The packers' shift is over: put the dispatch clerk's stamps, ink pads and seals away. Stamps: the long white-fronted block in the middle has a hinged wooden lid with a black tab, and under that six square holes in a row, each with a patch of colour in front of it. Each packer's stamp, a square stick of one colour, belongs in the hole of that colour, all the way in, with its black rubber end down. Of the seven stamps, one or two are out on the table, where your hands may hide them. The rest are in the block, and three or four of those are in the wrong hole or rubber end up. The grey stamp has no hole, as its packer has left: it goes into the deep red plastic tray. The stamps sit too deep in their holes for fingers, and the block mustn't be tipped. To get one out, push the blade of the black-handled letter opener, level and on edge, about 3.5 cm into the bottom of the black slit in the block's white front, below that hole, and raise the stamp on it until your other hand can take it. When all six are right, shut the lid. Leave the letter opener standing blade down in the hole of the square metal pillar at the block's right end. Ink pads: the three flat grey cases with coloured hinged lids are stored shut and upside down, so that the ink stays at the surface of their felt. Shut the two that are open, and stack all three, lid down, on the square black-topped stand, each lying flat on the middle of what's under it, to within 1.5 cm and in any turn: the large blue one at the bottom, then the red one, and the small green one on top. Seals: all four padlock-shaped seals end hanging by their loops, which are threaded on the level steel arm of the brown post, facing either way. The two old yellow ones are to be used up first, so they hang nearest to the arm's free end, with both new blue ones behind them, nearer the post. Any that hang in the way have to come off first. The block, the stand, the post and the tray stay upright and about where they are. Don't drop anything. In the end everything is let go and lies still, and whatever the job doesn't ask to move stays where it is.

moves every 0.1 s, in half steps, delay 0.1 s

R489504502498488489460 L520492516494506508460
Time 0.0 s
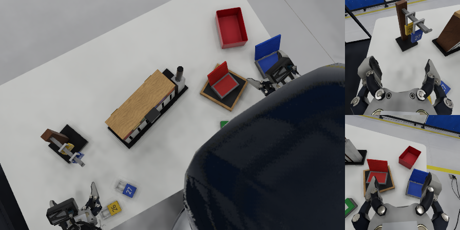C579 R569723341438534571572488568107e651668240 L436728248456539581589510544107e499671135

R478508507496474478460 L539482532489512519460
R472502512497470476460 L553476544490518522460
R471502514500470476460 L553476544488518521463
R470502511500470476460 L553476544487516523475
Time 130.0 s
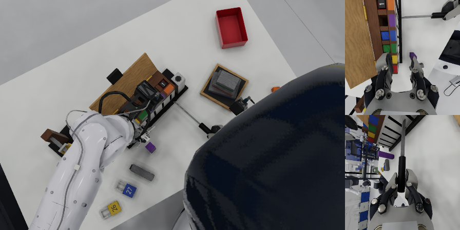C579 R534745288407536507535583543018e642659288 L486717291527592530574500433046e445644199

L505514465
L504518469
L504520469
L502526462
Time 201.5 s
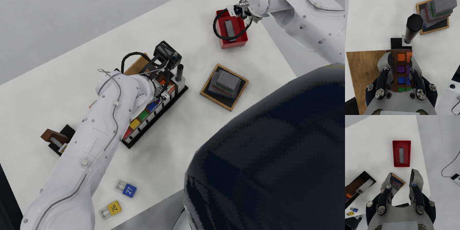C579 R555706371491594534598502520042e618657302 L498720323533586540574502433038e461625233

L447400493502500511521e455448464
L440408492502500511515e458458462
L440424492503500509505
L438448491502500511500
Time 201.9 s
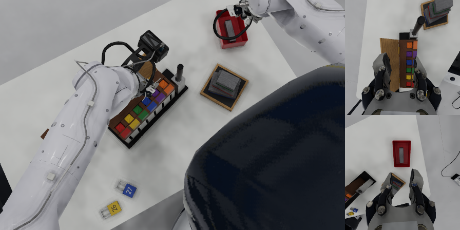C579 R555706371491594534598502520042e618657302 L487702321527588540574508433058e454616227

L435466492501500513500
L461486493500500507500
L464502492499500504500
L461514490500500507500
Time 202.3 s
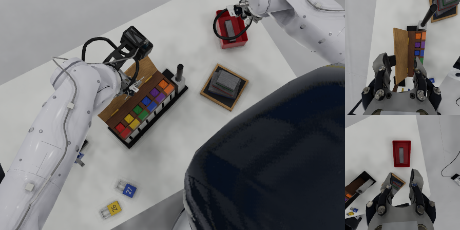C579 R555706371491594534598502520042e618657302 L478696320521589541573513433058e451611223

L454514493499498509500
L475508495
L481510496e495512494
L479514495501500503500e493514493
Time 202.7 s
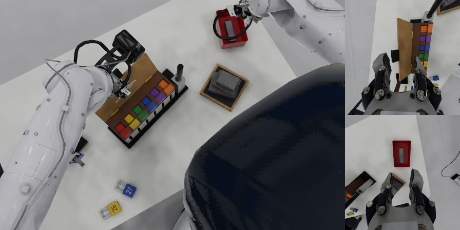C579 R555706371491594534598502520042e618657302 L472698319518590540573516433058e450612222

L479514495
L484508499501498503500
L485510497
L483510496
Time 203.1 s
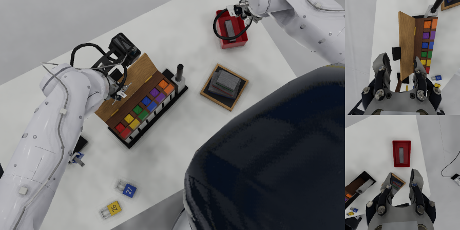C579 R555706371491594534598502520042e618657302 L469700319516590541573517433058e449614221

L483512496501500503500
L483510496
L489506498
L492502497
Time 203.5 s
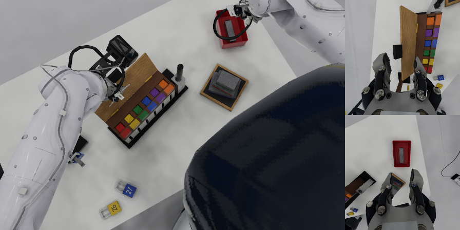C579 R555706371491594534598502520042e618657302 L466702318515590541572518433058e449614221

L496502499
L497502498
L497502498
hold
L501520506
L504538515
L509548518
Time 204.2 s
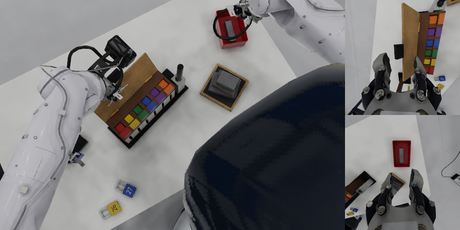C579 R555706371491594534598502520042e618657302 L466705319515590541573519434058e450616222

L510548521
L510532507
L512514494
L521488483508500510484
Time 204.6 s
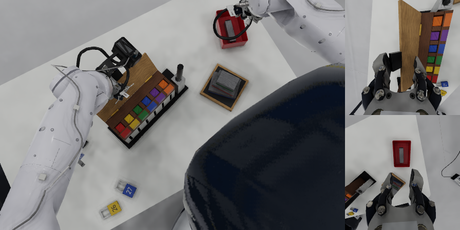C579 R555706371491594534598502520042e618657302 L468712322515590541573518434058e453620225

L531474473515500520484
L541472465517502521478
L542480463516504519486e477492467
L542490463516504519492e482502473
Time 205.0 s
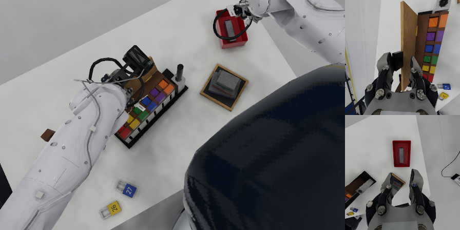C579 R555706371491594534598502520042e618657302 L472708317501586551569536438038e449616220

L545494466519502518500
L551504462518502520500
L546514459515502520500
L544522460515502520500
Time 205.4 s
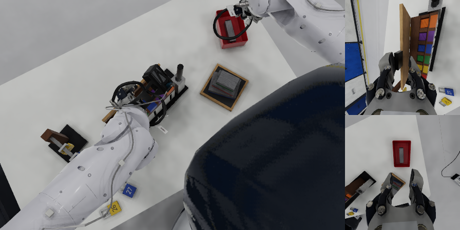C579 R555706371491594534598502520042e618657302 L479707311488576563562555445033e447617218

L544528465518502520500
L540538467516504519509
L533544469515502520509
L527546475515500520507
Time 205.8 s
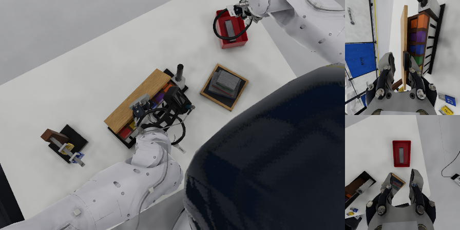C579 R555706371491594534598502520042e618657302 L486712305478564574552572454037e450622222

L524550480515502520500e533562523
L516552484515502520500e531572512
L512554482511500515500
L511536488506500509500
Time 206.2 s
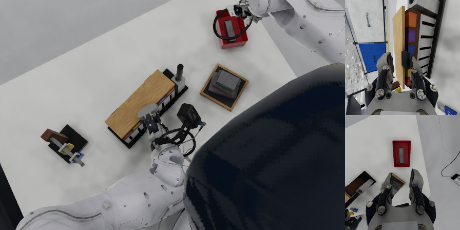C579 R555706371491594534598502520042e618657302 L490721302470550581540584463042e457632226

L509508484e497530483
L508490481e482524470
L508490478
L508492488
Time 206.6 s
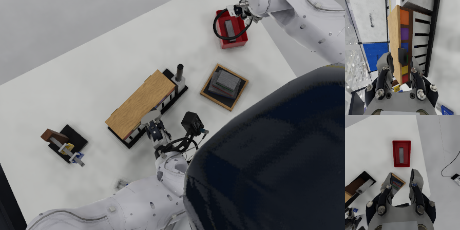C579 R555706371491594534598502520042e618657302 L491723298468548582537586464042e457638224

L506492492e489516478
L502492489e486522471
L505494486
L508492488
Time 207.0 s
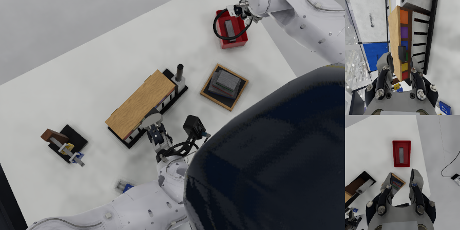C579 R555706371491594534598502520042e618657302 L492721296468548582538586464042e455641221

L505490489
L503492492e490516476
L501496496e491518477
hold
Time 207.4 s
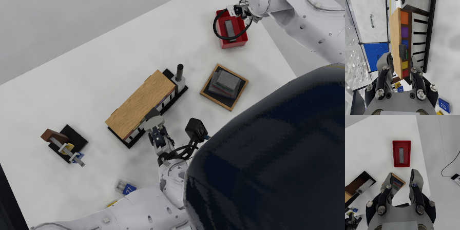C579 R555706371491594534598502520042e618657302 L493720294469548582537586464042e454642219

hold
hold
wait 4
L490504479506498485513
L482508459512496472513
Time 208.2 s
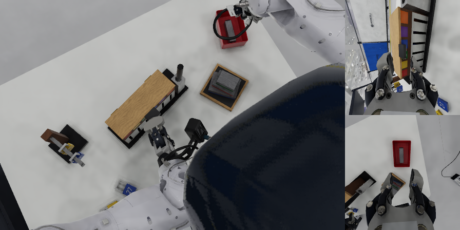C579 R555706371491594534598502520042e618657302 L493720294470548583540585466043e453643216

L473512447513496467509
L477514445513496467500e465532381
L470514445510494468500e474536373
L469514447509490465500
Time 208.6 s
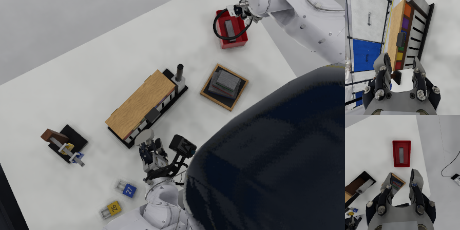C579 R555706371491594534598502520042e618657302 L489721284479545587560576475054e446646198

L466510455513486467500
L466512457511486466500e501516406
L460512463509482470500e508518408
L452510467507476473500
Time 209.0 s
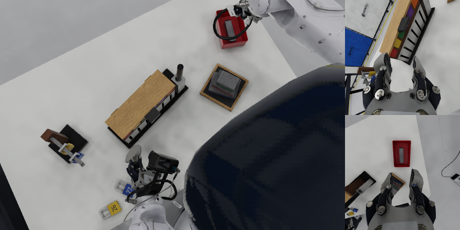C579 R555706371491594534598502520042e618657302 L483723275483543589579560486054e444649179

L456510472508474474500
L455510474509472477500
L459510474509472480500e524524451
L460508477510470482500e530528450
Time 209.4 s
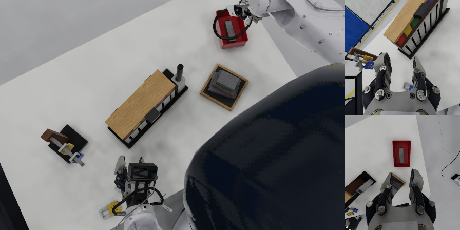C579 R555706371491594534598502520042e618657302 L475725270475541588590544505054e447652168

L459510479511468484500
L459510482515468486500
L463510487515468489500
L462510488515468489500
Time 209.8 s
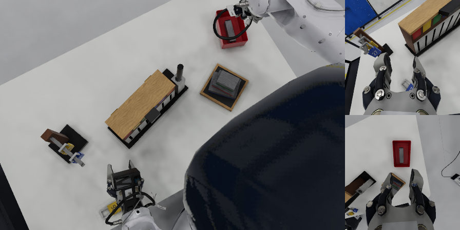C579 R555706371491594534598502520042e618657302 L467726266460537584590532529054e453658160

L460508492517468490500e555544470
L458510490516466491500
L458510493517466490500
L456510494518466491500
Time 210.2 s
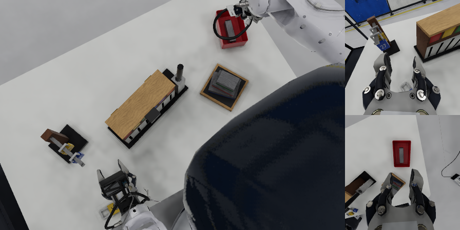C579 R555706371491594534598502520042e618657302 L459727264444530577583520553054e463666156

L460508494516470494500
L467510494513476495500
L473508496511480495500e559530495
L485506497504488498500e549522492
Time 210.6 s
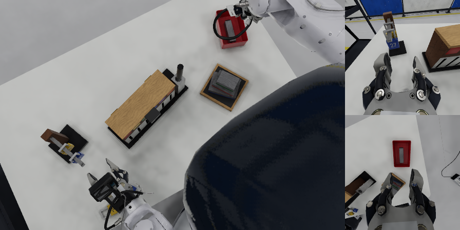C579 R555706371491594534598502520042e618657302 L451728264431524568572510569054e473673155

L487506494504488498500
L483504496507488497500
L485506497508488496500
L485506497507486497500e544518503
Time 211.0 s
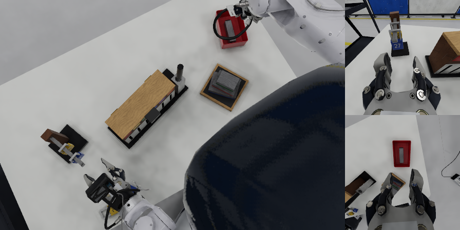C579 R555706371491594534598502520042e618657302 L448729263426523563566505575054e481677155

L487506498505486496500e550520505
L488506496503490495500
L492504497
hold
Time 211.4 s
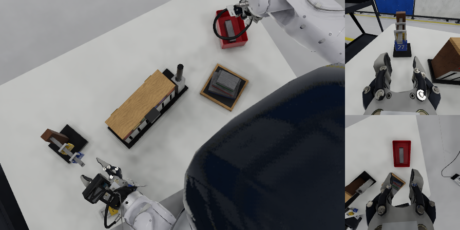C579 R555706371491594534598502520042e618657302 L446729263422522559561501580054e487679155

hold
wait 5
L485502511
L472504520
L468500522502498501500
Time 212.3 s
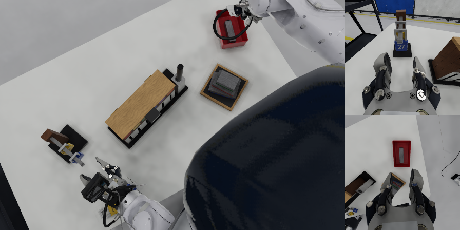C579 R555706371491594534598502520042e618657302 L444730264422522559560501580054e487680156

L473500518e516510516
L480500515e519510511
L480500508
L484500509
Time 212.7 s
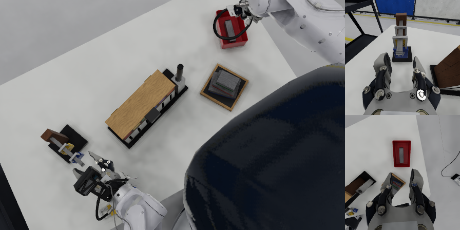C579 R555706371491594534598502520042e618657302 L439730268422522558560501580054e489681160

L486496510
L488498511e514506507
L486498510e519506508
L489502502
